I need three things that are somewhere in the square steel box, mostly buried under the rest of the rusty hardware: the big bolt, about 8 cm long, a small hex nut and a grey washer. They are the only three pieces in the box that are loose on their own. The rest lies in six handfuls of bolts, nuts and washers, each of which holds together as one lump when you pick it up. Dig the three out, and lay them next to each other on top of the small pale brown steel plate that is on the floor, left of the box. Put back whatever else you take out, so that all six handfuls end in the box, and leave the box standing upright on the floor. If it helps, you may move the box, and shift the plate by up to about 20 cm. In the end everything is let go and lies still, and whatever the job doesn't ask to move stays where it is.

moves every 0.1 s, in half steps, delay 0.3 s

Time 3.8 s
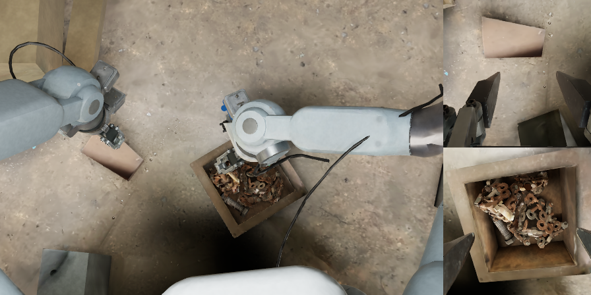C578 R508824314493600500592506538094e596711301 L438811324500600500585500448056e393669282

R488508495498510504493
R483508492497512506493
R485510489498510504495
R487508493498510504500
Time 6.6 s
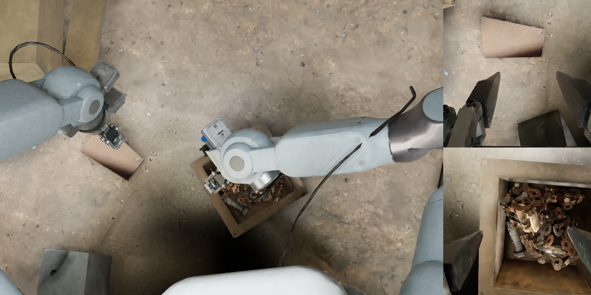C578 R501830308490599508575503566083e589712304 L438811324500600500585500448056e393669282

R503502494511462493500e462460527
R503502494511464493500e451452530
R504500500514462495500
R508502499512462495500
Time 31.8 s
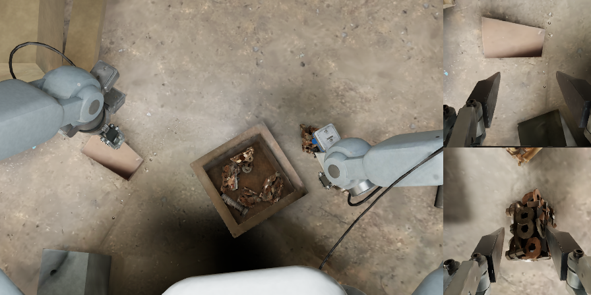C578 R565850311510599509587487547041e611702295 L438811324500600500585500448056e393669282

R502498504
R502498504
hold
hold
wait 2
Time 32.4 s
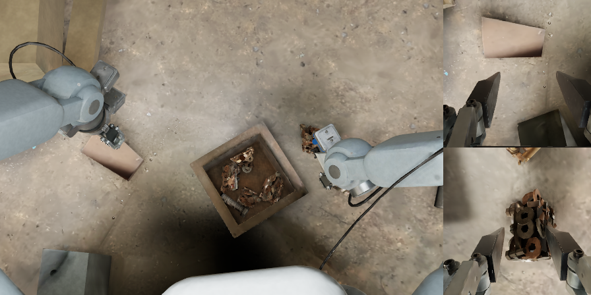C578 R565849311510599509587487547041e612702295 L438811324500600500585500448056e393669282

R500506500
R500512500
R498512498
R496514496
R496516496
R500500500
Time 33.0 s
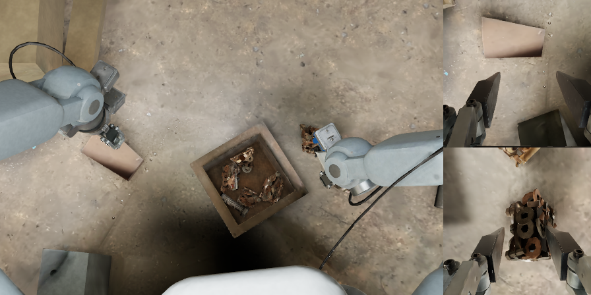C578 R565850311510599509587486547041e611702295 L438811324500600500585500448056e393669282

R500500500
hold
hold
hold
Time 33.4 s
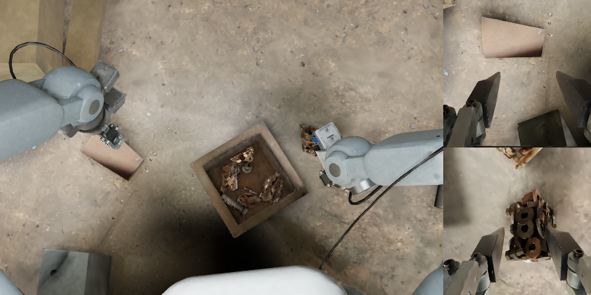C578 R566850312510599509587487547041e611702295 L438811324500600500585500448056e393669282

hold
R498500500500500500514
R498500500502500500514
R498498500502500500512
hold
R500476498
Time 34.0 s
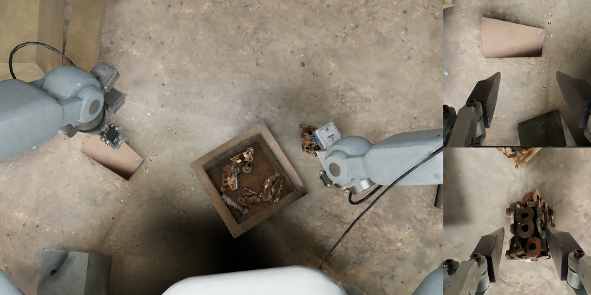C578 R565850312510599510587486547050e612702295 L438811324500600500585500448056e393669282

R496454496
R485428493498496502500
R473412488498492504500
R451430488497488506500
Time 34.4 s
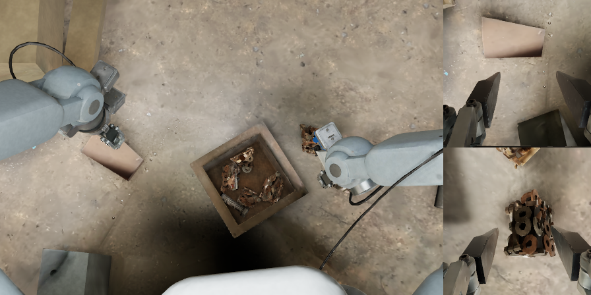C578 R566847312511599510587486547054e613700294 L438811324500600500585500448056e393669282

R433458482495484508500
R435474484495484506500
R435486486495486506505
R429496486495486506505e453500538
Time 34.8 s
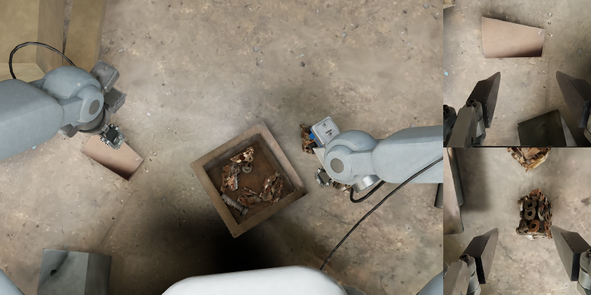C578 R559833310508599508584489553054e616692294 L438811324500600500585500448056e393669282

R427500484496486504500e444500541
R431500486498486504500
R433500486496486504500
R433502484495486506500
